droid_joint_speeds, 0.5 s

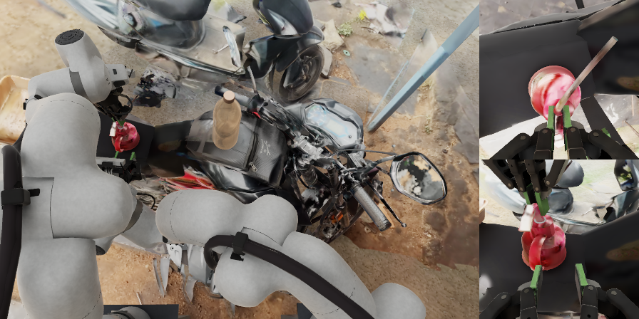R joints 50 55 20 -79 -101 115 130, 516 340 929, 92 -1 -40, -4 -100 -5, 45. L joints -16 29 26 -100 -17 119 41, 628 364 963, -10 -6 -99, -37 -92 9, 13. Camera 72 1 1928, 40 -3 -92, -1 -100 2

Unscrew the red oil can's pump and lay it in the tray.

[0.00, 0.01, -0.01, 0.02, 0.00, 0.01, -0.01, 0.51, 0.00, 0.02, -0.01, -0.01, -0.01, 0.03, 0.03, 1.00]
